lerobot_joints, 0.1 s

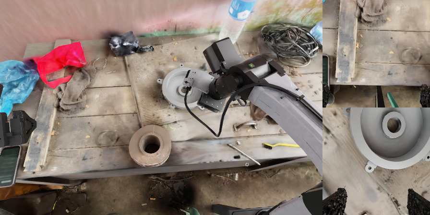R joints 23 105 97 -63 3 -42, 389 -154 163, 32 8 -94, 85 -46 25, 63. L joints 11 77 98 -84 5 10, 274 352 296, 45 0 -90, 1 -100 0, 94. Camera 109 17 704, 42 -3 -91, -7 -100 0
{"right_j1.pos": 22.7, "right_j2.pos": 105.1, "right_j3.pos": 96.8, "right_j4.pos": -62.6, "right_j5.pos": 2.9, "right_j6.pos": -41.7, "right_grip.pos": 67, "left_j1.pos": 11.3, "left_j2.pos": 77.2, "left_j3.pos": 98.1, "left_j4.pos": -84.5, "left_j5.pos": 5.3, "left_j6.pos": 9.7, "left_grip.pos": 100}

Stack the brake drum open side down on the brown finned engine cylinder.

{"right_j1.pos": 25.7, "right_j2.pos": 109.9, "right_j3.pos": 97.2, "right_j4.pos": -59.6, "right_j5.pos": 4.7, "right_j6.pos": -47.6, "right_grip.pos": 66, "left_j1.pos": 11.3, "left_j2.pos": 77.2, "left_j3.pos": 98.1, "left_j4.pos": -84.5, "left_j5.pos": 5.3, "left_j6.pos": 9.7, "left_grip.pos": 100}
